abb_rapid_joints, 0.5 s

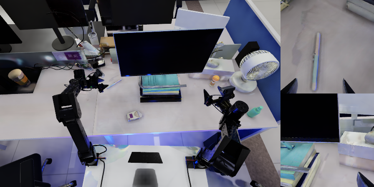R joints -35 69 29 37 -53 2, 350 -371 231, 94 33 -8, 32 -94 -10, 88. L joints 12 113 78 -22 46 49, 477 287 98, 52 -61 -60, -76 -65 1, 53. Camera -129 20 957, 52 2 -85, 3 -100 -1
T_ROB_R: MoveAbsJ [-34.8,69.4,28.9,36.8,-53.3,2.3], vmax, fine, tool0;
T_ROB_R: g_MoveTo 87.8;
T_ROB_L: MoveAbsJ [12.5,112.6,77.9,-21.7,45.8,48.6], vmax, fine, tool0;
T_ROB_L: g_MoveTo 53.0;

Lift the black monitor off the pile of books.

T_ROB_R: MoveAbsJ [-39.2,84.0,46.9,34.8,-66.6,0.9], vmax, fine, tool0;
T_ROB_L: MoveAbsJ [11.6,98.7,62.3,-3.0,50.4,34.0], vmax, fine, tool0;
T_ROB_L: g_MoveTo 64.1;
